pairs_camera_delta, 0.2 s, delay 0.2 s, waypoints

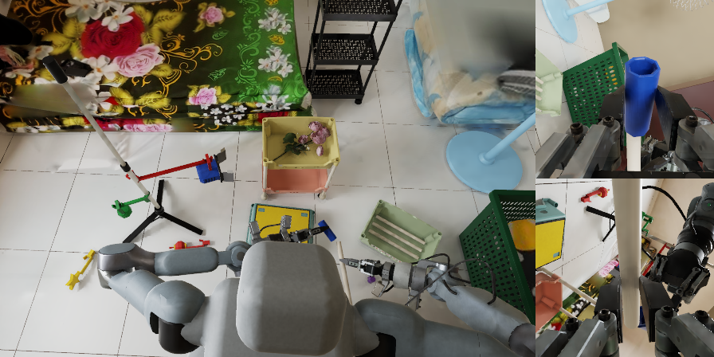R 245 266 1085, -87 -12 48, -47 -11 -88, 15. L 187 163 1098, 94 -26 21, 15 -21 -97, 24. Camera 1535, 2 -45 -89

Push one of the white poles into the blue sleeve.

R: position x=-3 y=-3 z=-3 rotation rx=+0.5 ry=-0.2 rz=-0.3 grip=-15 | L: position x=+4 y=+6 z=-1 rotation rx=-0.6 ry=+0.2 rz=+1.6 grip=-24
